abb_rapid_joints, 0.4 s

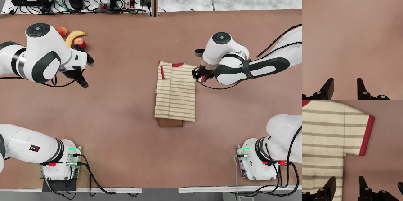R joints -42 22 74 -139 -34 141 60, 392 -252 96, 0 -1 -100, 0 -100 1, 41. L joints -17 -39 -13 -156 -9 117 25, 295 361 259, 0 0 -100, -73 -68 0, 39. Camera -94 19 1036, 36 2 -93, 0 -100 -2
T_ROB_R: MoveAbsJ [-41.6,22.0,73.7,-139.1,-34.4,140.7,59.8], vmax, fine, tool0;
T_ROB_R: g_MoveTo 40.5;
T_ROB_L: MoveAbsJ [-16.6,-39.5,-13.1,-155.5,-8.8,116.8,25.2], vmax, fine, tool0;
T_ROB_L: g_MoveTo 39.3;

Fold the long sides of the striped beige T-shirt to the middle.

T_ROB_R: MoveAbsJ [-39.8,22.1,72.6,-137.8,-32.6,140.8,59.7], vmax, fine, tool0;
T_ROB_R: g_MoveTo 40.3;
T_ROB_L: g_MoveTo 39.8;
